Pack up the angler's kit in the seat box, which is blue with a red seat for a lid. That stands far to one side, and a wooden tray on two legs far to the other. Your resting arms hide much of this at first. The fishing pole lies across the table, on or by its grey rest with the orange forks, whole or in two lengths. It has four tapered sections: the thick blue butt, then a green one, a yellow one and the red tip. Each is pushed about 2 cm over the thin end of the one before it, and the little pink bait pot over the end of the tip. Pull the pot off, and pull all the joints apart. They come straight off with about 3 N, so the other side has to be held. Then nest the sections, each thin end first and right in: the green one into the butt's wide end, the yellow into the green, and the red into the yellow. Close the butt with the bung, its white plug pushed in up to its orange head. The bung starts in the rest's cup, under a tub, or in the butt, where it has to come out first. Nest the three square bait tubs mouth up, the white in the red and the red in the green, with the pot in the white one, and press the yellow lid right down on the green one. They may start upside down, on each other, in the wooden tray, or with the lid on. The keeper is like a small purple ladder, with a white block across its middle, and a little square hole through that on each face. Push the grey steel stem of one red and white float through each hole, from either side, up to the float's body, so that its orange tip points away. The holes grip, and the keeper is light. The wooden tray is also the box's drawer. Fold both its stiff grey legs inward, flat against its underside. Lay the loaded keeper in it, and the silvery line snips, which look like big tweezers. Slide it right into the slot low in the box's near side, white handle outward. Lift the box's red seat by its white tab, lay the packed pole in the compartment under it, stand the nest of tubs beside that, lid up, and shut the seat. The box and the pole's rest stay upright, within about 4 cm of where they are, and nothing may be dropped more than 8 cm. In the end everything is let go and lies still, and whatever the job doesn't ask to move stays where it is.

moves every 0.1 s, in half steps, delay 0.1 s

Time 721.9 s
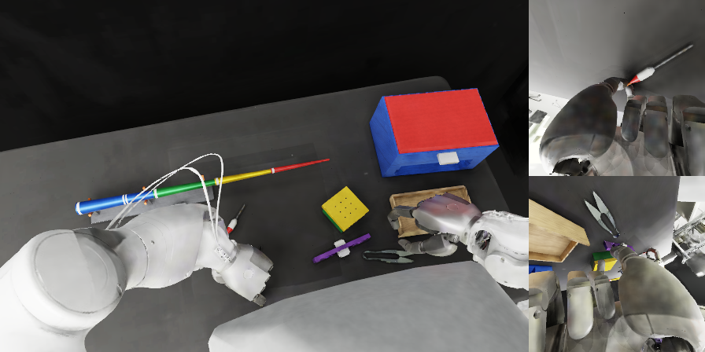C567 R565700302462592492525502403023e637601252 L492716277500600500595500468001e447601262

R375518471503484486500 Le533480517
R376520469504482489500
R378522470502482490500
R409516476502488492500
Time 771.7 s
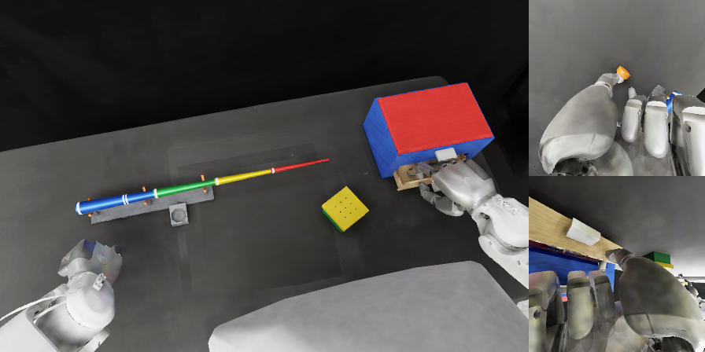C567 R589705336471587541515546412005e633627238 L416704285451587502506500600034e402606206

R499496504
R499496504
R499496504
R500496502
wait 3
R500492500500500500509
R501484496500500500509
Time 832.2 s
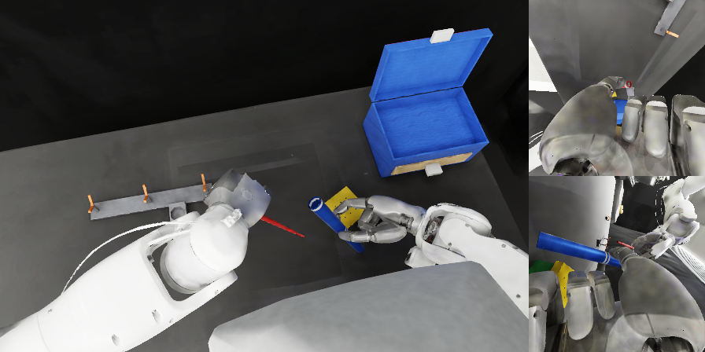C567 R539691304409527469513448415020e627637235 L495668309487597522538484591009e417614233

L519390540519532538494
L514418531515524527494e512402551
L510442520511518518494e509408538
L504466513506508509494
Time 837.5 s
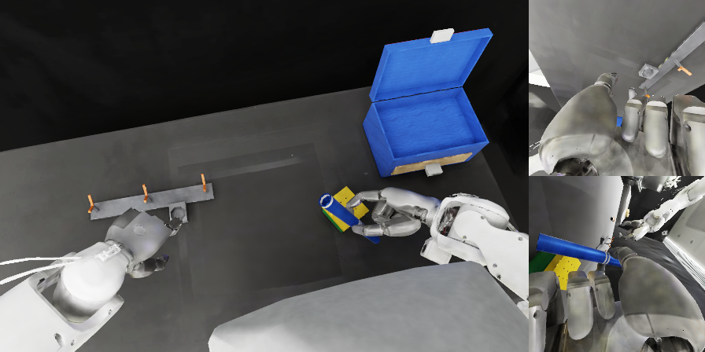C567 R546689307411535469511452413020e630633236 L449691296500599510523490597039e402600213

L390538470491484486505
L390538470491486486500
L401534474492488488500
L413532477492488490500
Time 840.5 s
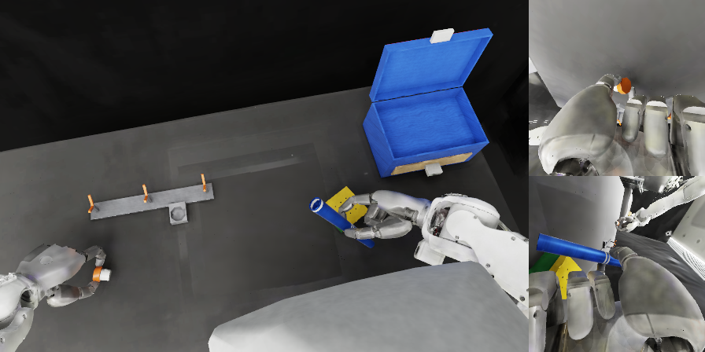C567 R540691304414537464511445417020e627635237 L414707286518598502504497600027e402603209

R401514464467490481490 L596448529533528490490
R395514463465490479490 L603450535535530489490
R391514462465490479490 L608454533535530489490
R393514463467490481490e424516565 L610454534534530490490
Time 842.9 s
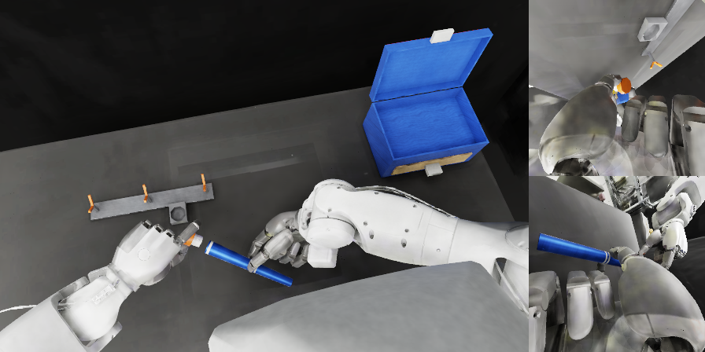C567 R495699287435534432495409459020e596633271 L463691300523582552538443573027e405608215

L514512493503494507490
L514494501
L507498493498502498490
L503494494497506493490
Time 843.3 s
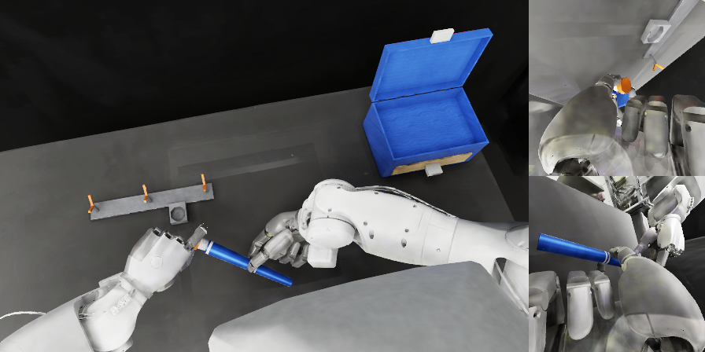C567 R495699287435534432495409459020e596633271 L466693299521582553538443573027e406607218

L503500496494510489490
L502506500493512484490
L506506503491512484490
L506506503491512484490
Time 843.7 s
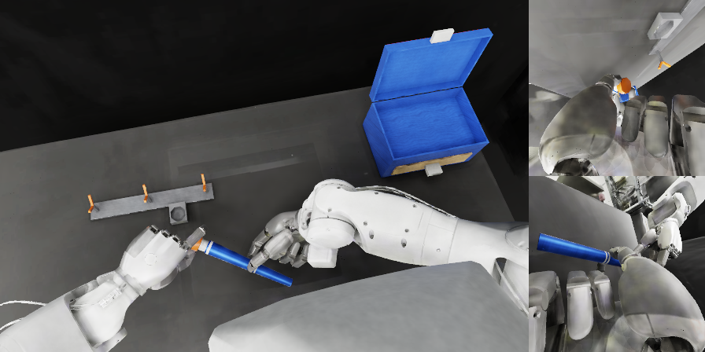C567 R495699287435534432495409459020e596633271 L466693298532582547538443573027e406608219

L508506502493510486490
L511506498496508491490
L513504494499504496490
L518504491
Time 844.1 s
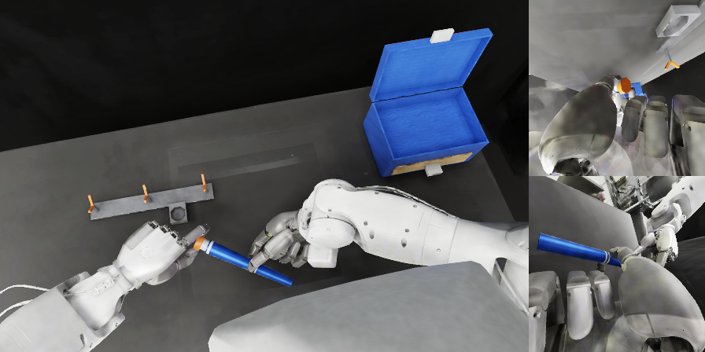C567 R495699287435534432495409459020e596633271 L467694299541581542537443573027e408609222

L518504491
L518506493
L511504494
L507502495
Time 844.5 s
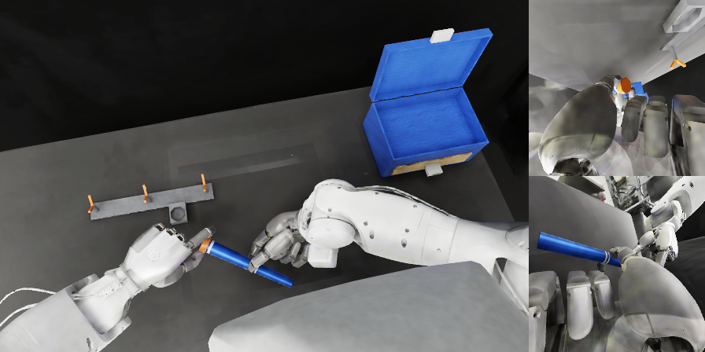C567 R495700287436535432494409459020e597633271 L470695298541581542537443574027e408610222

L505502495
L505502495
L505500495
L505500497
L505502497
L505502495
L505500495
L505500495
L505502497
L505502497
L505500495
L505500495
L505502497
L505502497
L505500495
L505500495
L505502495500502500521
L505502497500502500521
L505500497500504500515
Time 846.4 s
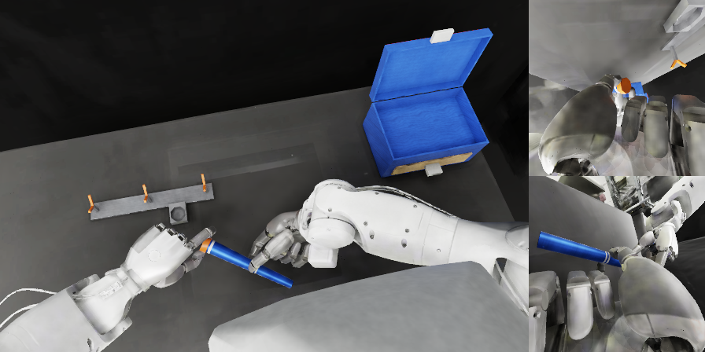C567 R495700287436534432495409459020e597633271 L471695298542581542537443573033e409610222

hold
hold
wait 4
L476496506498498500500
L453490513
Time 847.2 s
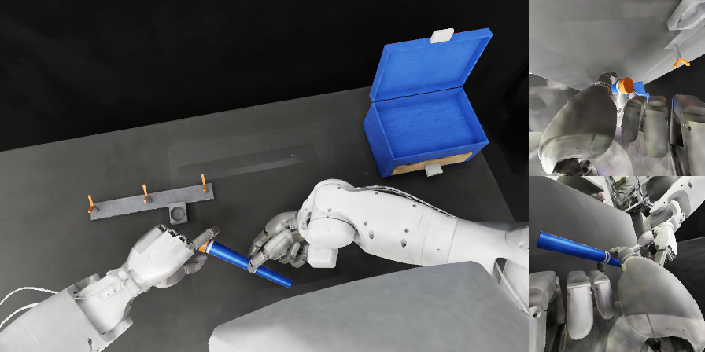C567 R495699287435534432495409459020e596633271 L470695298542581541538443573041e408609222

L421480499486484497510
Re496474522 L398470478473472493510
R519494516509498498490e509454528 L382466469467466491515
R537482540519496496490 L382464467467464491511
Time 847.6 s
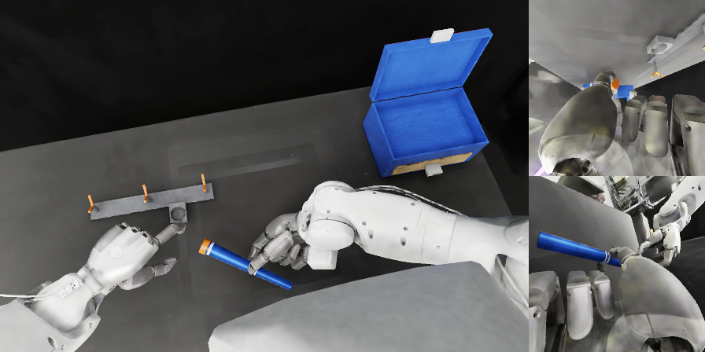C567 R496699287436535432495409458020e597630273 L453690296540585535524453585053e404602214

R564478557526496493490 L383464465467464491514
R586474572534494490490 L381462464467464490511
R596470580537494489490e555420513 L381462464467464490515
R596468580536494491490e551418510 L381462464465462491511
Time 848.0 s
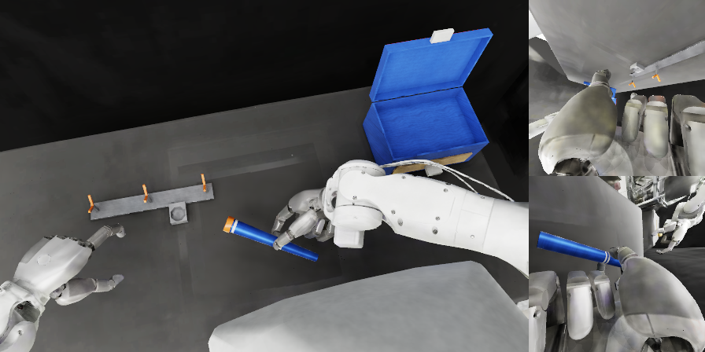C567 R513694301443556440491423437020e607619274 L424681287539589521492480598074e399591198

R595462588538494491490 L385462465467464491514
R598468580537494489490 L388464466469466492510
R596470580536492491490 L418472474477474493509
R596470580536492491490 L444480483485482495505
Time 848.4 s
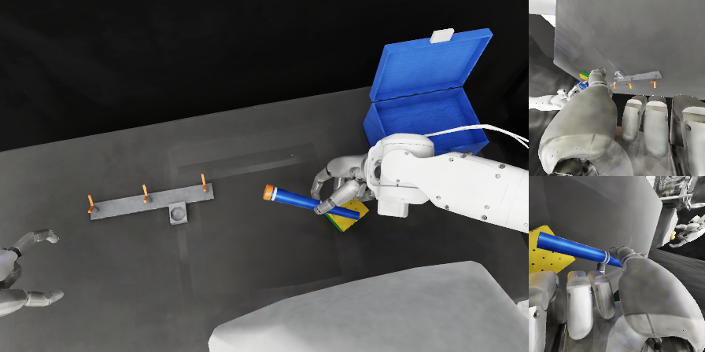C567 R531688318451574454491443418020e617608273 L403675281540591511470502595088e399587189

R597476578538494491490 L473490493493492496500
R599482578538494491490e530466481 L492496498
R599490578536492491490e523472486
R596490582538492491490
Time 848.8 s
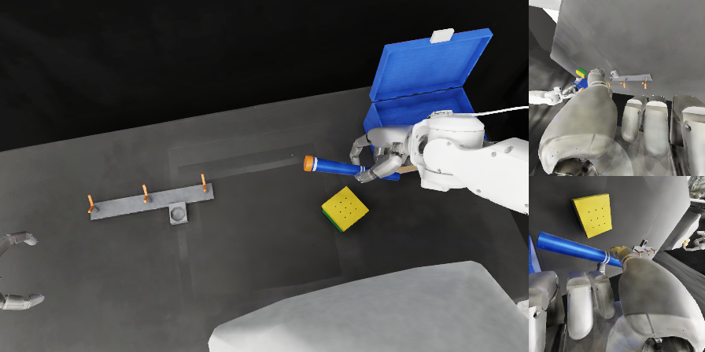C567 R552683335459588476492470405020e624602269 L398673279542590509465507593091e399586188

R599496578536494491490
R597498578536492491490
R597500578539492489490
R597502576538492491490
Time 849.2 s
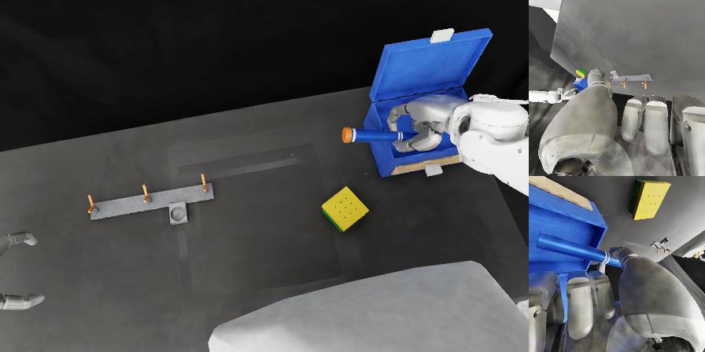C567 R576682356469595505497504400020e626602267 L398673279542590509465507593091e399586188

R593502575536490491490
R588502570534490490490
R567500554526492493490
R544500535517494495490
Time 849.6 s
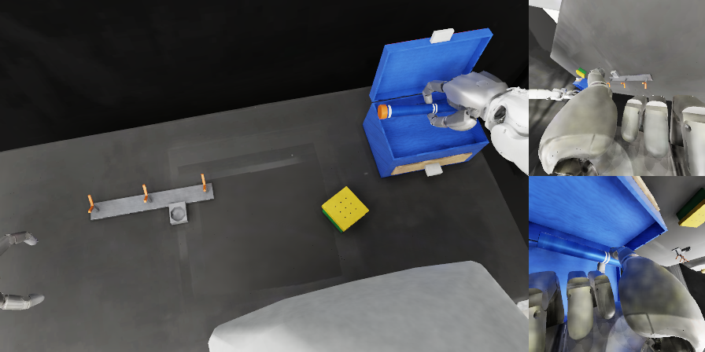C567 R594682370474593525503527404020e624604269 L398673279542590509465507593091e399586188

R519500518509496498490
hold
R496496499
hold
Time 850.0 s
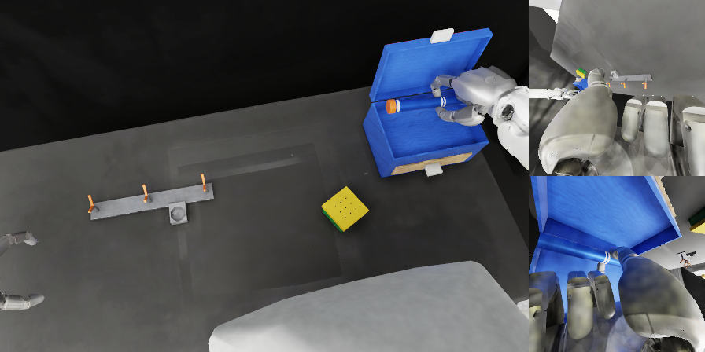C567 R597682374476592530505532405020e621606270 L398673279542590509465507593091e399586188

hold
hold
hold
hold
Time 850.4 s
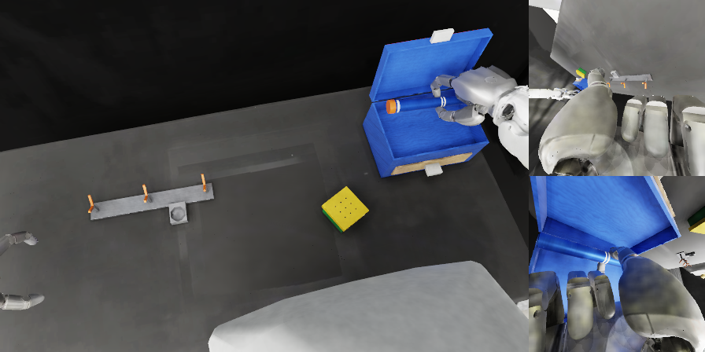C567 R597682373476592530506532406020e621607271 L398673279542590509465507593091e399586188

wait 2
R500522500502500502490
R498544500504500503490
R495558495
R496560497
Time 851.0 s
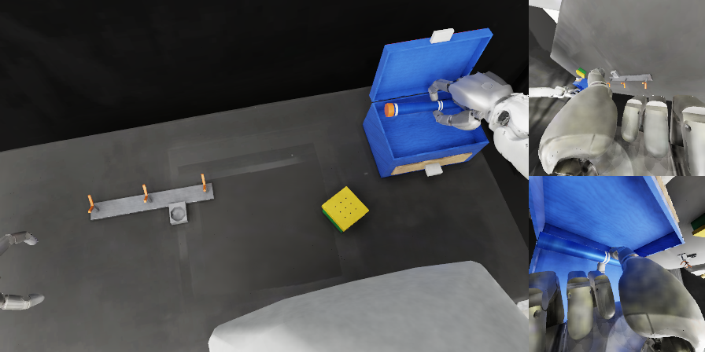C567 R598689374475591532505534406020e617611272 L398673279542590509465507593091e399586188

R496544497
R494530497
R498514500500500500518
R498506500500498502518
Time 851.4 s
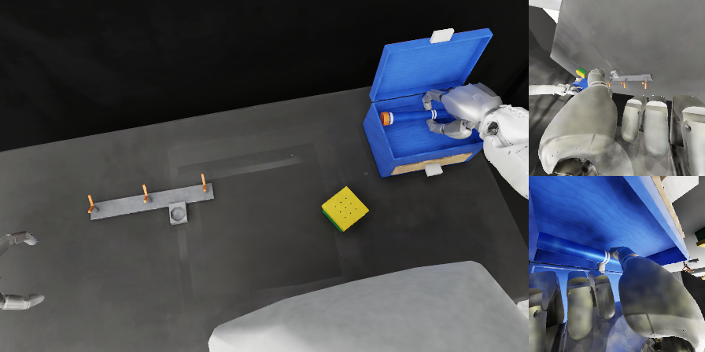C567 R597696373475591532505534406020e613616273 L398673279542590509465507593091e399586188

R500500500500500500513
R498504498
hold
hold
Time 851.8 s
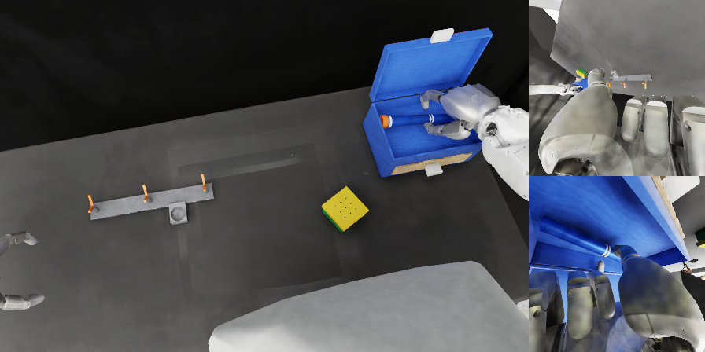C567 R597696373474591532505534406032e613616273 L398673279542590509465507593091e399586188

hold
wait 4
R500476500
R500452500
R499430496500498500507
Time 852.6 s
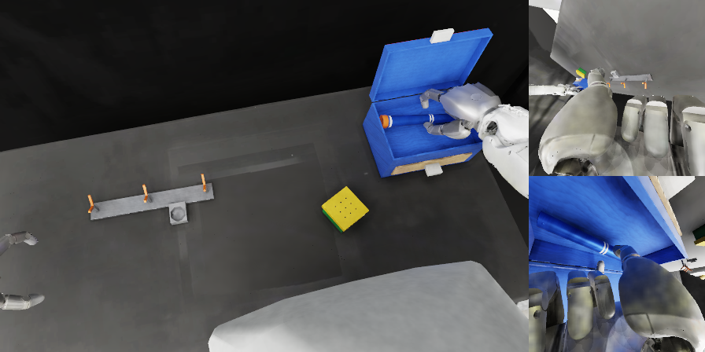C567 R596691373474591531505534406032e616612272 L398673279542590509465507593091e399586188

R490420488498494500507
R464448456493484495524
R435482426489476492522
R423496416487472491524
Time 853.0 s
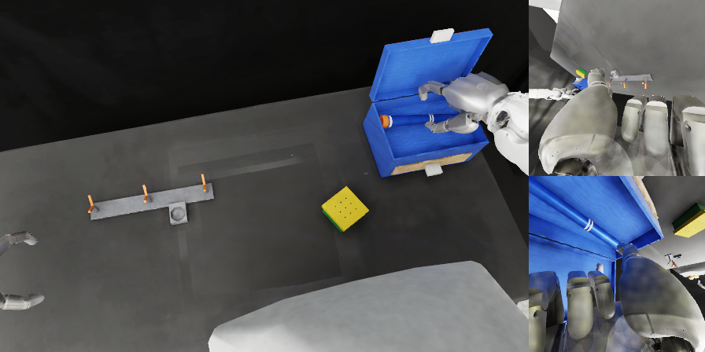C567 R589682365474593525515529406053e625603268 L398673279542590509465507593091e399586188

R423502416485472491515
R423514416485472493519
R423524416487470493514
R424536418487470491515
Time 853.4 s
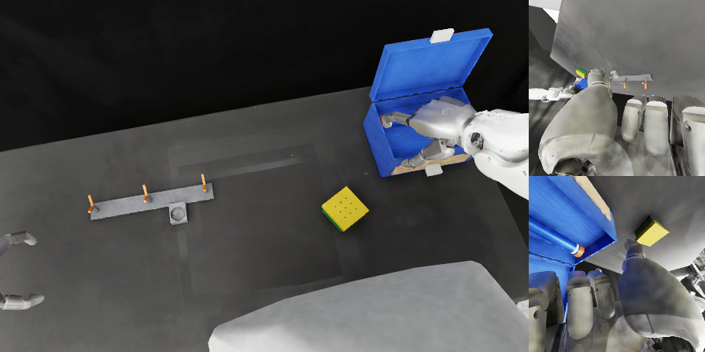C567 R572684347476597509537517409080e628600266 L398673279542590509465507593091e399586188

R424544420485472491510
R426548422487474491505
R429548425487474493500
R446538443491480494500
